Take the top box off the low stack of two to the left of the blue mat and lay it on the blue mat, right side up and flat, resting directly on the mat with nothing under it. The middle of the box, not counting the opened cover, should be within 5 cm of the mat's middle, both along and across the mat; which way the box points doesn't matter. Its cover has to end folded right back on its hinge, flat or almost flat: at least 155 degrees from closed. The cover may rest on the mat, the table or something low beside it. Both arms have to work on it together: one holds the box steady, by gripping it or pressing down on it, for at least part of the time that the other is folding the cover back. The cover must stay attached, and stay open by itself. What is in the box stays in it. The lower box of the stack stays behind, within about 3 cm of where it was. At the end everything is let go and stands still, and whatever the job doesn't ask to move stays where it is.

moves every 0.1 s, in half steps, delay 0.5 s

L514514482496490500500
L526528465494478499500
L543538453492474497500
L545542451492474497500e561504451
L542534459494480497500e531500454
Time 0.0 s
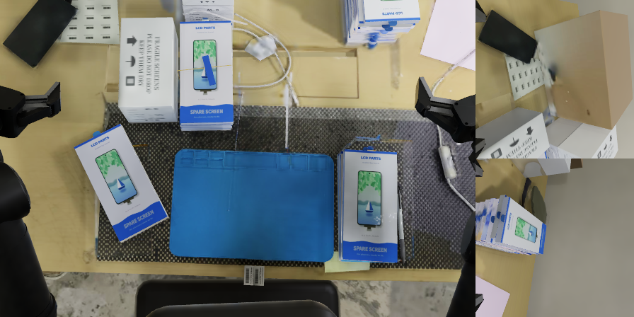C578 R583701333475525593596497527107e571700201 L418707330522559577596500473107e433703218

L537534456492478499500
L537536452492474499500
L535534456492480497500
L529536452492476499500
L530538448490472499500
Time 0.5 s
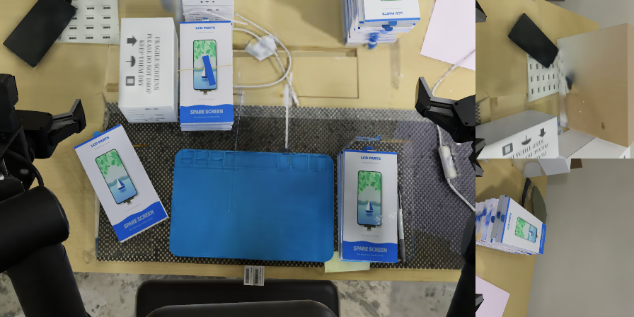C578 R583701333475525593596497527107e571700201 L425715321504564577600498496107e442704210

L529536452492476499500
L529538454492476499500
L535540456492478497500
L534536460492482497500
L525526471494488499500
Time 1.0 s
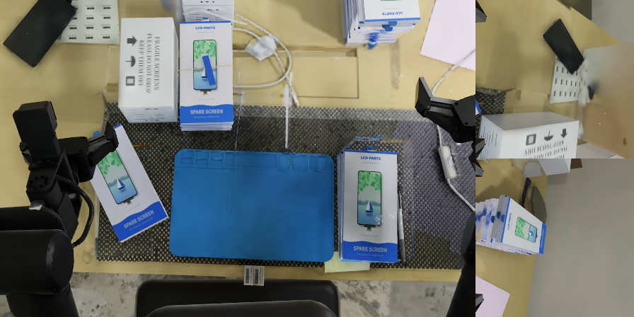C578 R583701333475525593596497527107e571700201 L434723310488569572598498519107e443702197

L522520477496492498500
L518516480496490498500e490494487
L516516482496492498500e487496489
L513514487496494500500
L511512487
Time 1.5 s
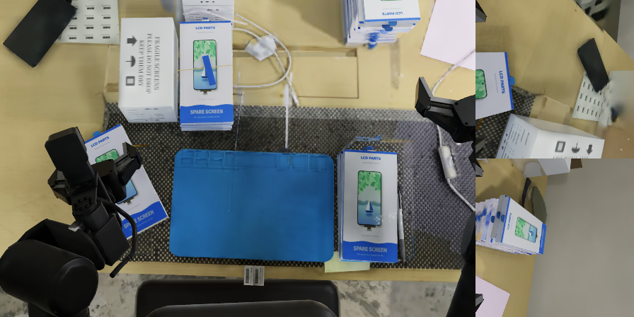C578 R583701333475525593596497527107e571700201 L440730301475573564593499537107e444699188

L511510489498496498500e477498494
L509510489498494498500e468498498
L507510491
L509508491498496500500
L505506493
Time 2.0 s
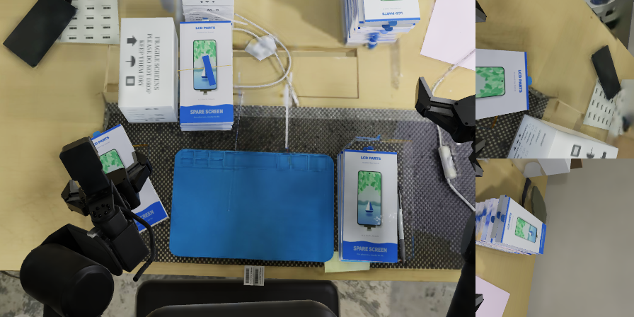C578 R583701333475525593596497527107e571700201 L443733297471574560590500543107e443698185

L506504497e470500503
Le466500504
hold
hold
hold
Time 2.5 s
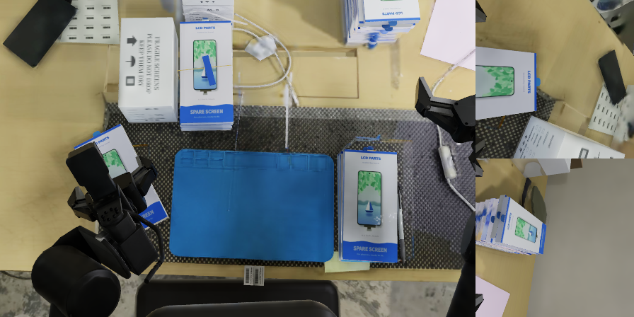C578 R583701333475525593596497527107e571700201 L445735295469575558588500547107e440698184

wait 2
L499520508491500495500
L496536515487500491500
L490534517487498493500e482512540
L493520509494498497500e465504526
L493516509498500500500
L500520504496500498500
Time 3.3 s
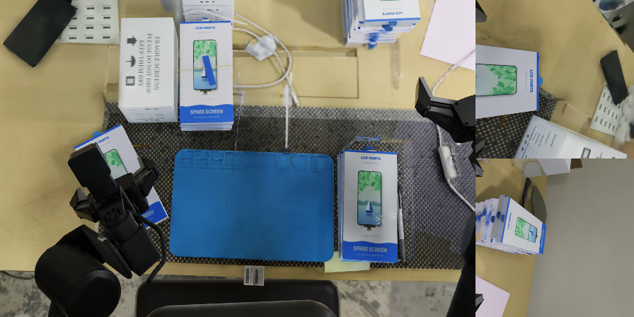C578 R583701333475525593596497527107e571700201 L445737295471578556588500547107e436698186

L498520504e470500517
L498512504498500498500e461498514
L498512500
L500510502
L500514500
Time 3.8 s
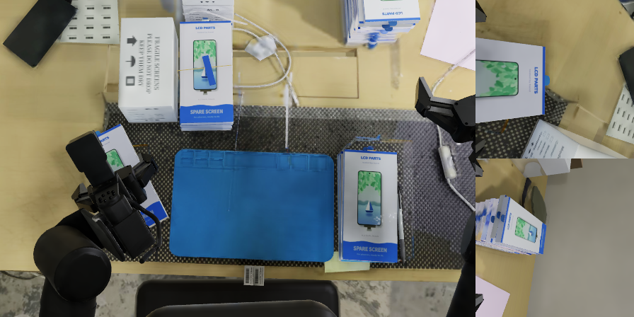C578 R583701333475525593596497527107e571700201 L444744297473582550588500548107e433700192

L500514500e475496507
L500512498e471494507
L498508500
hold
hold
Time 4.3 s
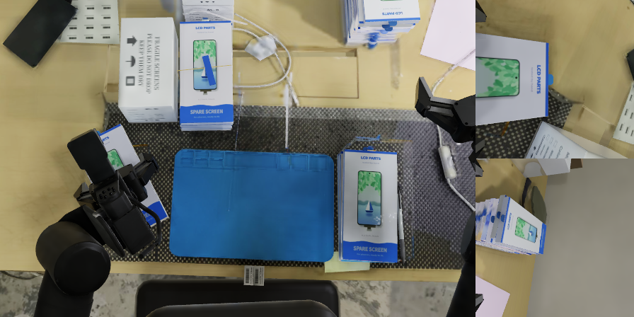C578 R583701333475525593596497527107e571700201 L444747298474583550588500548107e428699194

hold
hold
R495504491500496498494 L502500500500500500494
R490506479500492496494 L500500500500500500494
R481514458499484492487e548476446 L500500500500500500487
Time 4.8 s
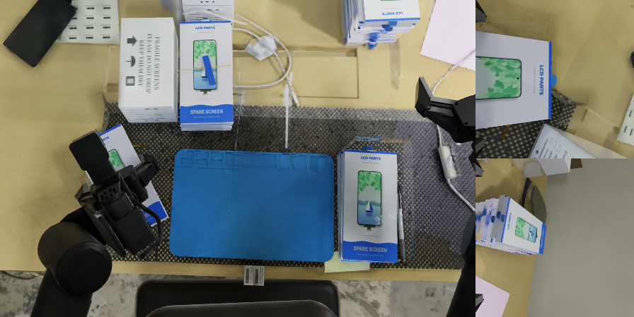C578 R583701333475525593596497527107e573699200 L444748298473583549588500548107e425699194

R473518443501478488487e563464431 L500500500500500500487
R472528431498474484487 L500500500500500500487e485496506
R466528431498474486487 L500500500500500500487e481496506
R475522440499478488487 L500500500500500500494
R475522440499478488487e541460451 L501484494500500500494
R473522439500478486487e545454453 L501468490500500500494
R473526441498478486489 L501466490500500500504
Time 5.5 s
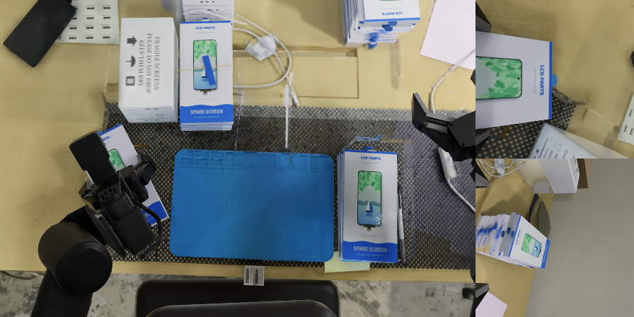C578 R577703323462526589590490542089e580694190 L444748298474583549588499548095e425699194

R473526439497478488493 L520470484
R473524437498476486500 L542472475
R475520442499478488500 L551478472
R475520442499478488500 L556488478500504498500
R473522437498476486500 L564496483500508498500
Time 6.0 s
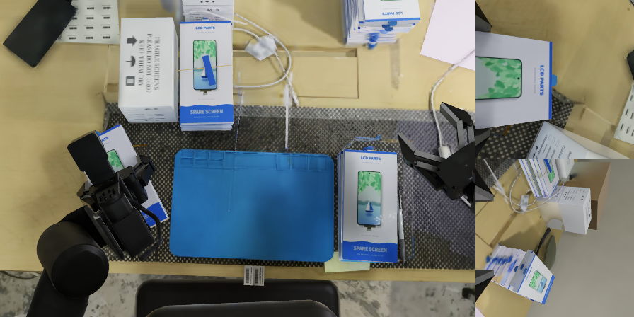C578 R570708308448531580578480559068e587686178 L444744296473583549588500548095e424698194

R477522440499480488500 L563498485500508498500
R475522440499480488500 L561500491500516498500
R473522437499476488500 L566502495500524498500
R473520443499478490500 L556502496500524500500
R476520444499478488500 L560504497500524500500
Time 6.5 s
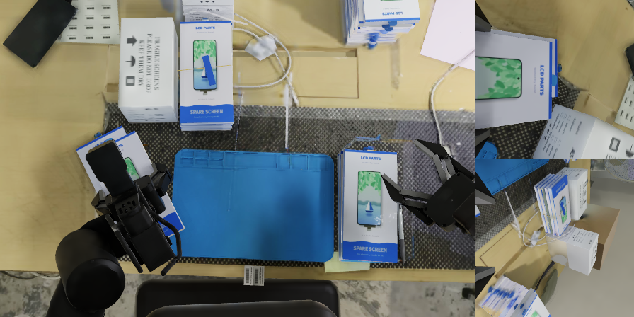C578 R562712292436537568562472574065e591679171 L456740291474583550589500546095e428699192

R473520439499476488500 L568504498500526500500
R473518443501478488500 L568504496500526500500
R479516452499484490500 L570504496500526500500
R481512460499486494500 L574504496500526500500
R484510466499486494500 L570504496500524500500
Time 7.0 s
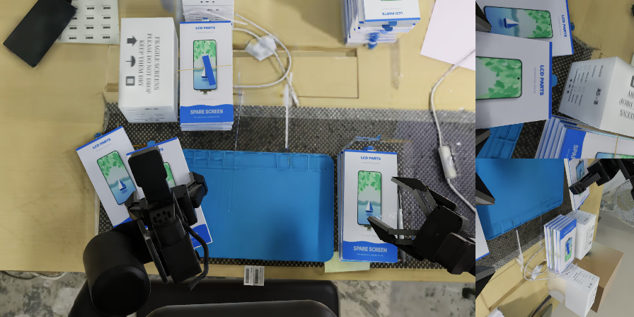C578 R556717278429544554543466584065e593672166 L471740290484583554596500529095e431700195

R489510475499490494500 L568504496500526500500
R492506481500492496500 L572504496500528500500
R492504485500494498500 L568504496500524500500
R495504491 L568506496500528500500
R498502496 L566508497500530500500
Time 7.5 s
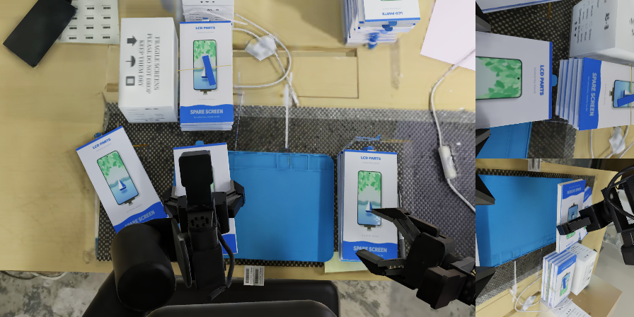C578 R551721267425550543527463589065e595668163 L489741289496583556600500507095e433702202

L546504499500522500500
L534514498500512500500
L528522497
L525522493
L517514494e488498521
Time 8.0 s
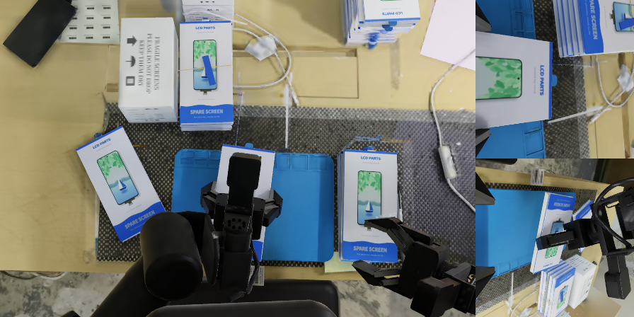C578 R549722264424551541523462590065e595666162 L506742289510583555598500482095e437703209

L510516497e479498525
L500520500
L500520496
L500516496
L500514496
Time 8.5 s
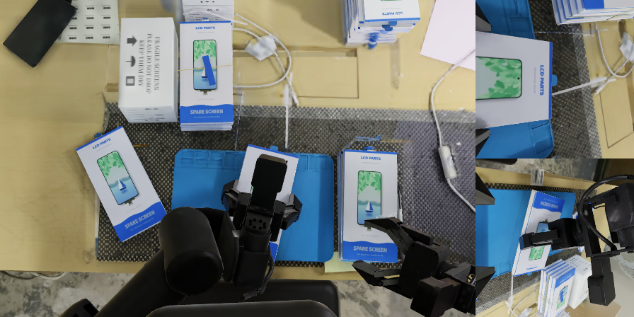C578 R549722264424551541523462590065e595666162 L514746288514583554597499477095e439704214

L500514496e482498516
L500516498e480496520
L496514498
L496508496
L496506496
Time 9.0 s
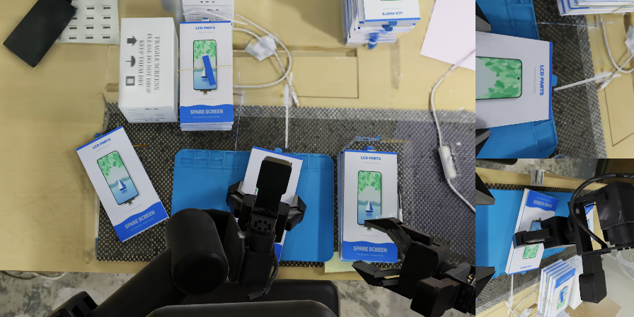C578 R549722264424552540523462590065e596666162 L515749288513583554597500476095e437704217

L496506498
L496504498
L496502498
L498502498
hold
